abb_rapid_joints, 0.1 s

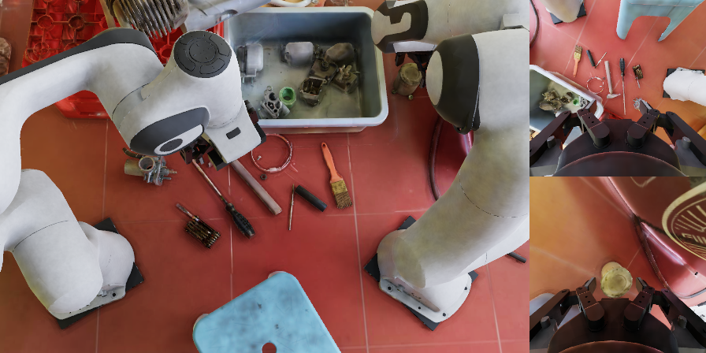R joints -22 15 -25 -137 0 139 10, 450 -383 66, -20 -10 -97, -80 -55 22, 78. L joints 1 -40 0 -153 -1 113 45, 176 65 305, 0 -1 -100, -54 84 -1, 85. Camera -138 11 1185, 28 -3 -96, -1 -100 2
T_ROB_R: MoveAbsJ [-22.3,14.8,-25.0,-137.4,-0.1,139.4,9.8], vmax, fine, tool0;
T_ROB_R: g_MoveTo 77.9;
T_ROB_L: MoveAbsJ [0.9,-40.2,0.2,-153.2,-0.7,113.4,44.6], vmax, fine, tool0;
T_ROB_L: g_MoveTo 84.9;

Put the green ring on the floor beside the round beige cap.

T_ROB_R: MoveAbsJ [-21.6,9.8,-25.9,-135.5,-2.7,132.8,11.4], vmax, fine, tool0;
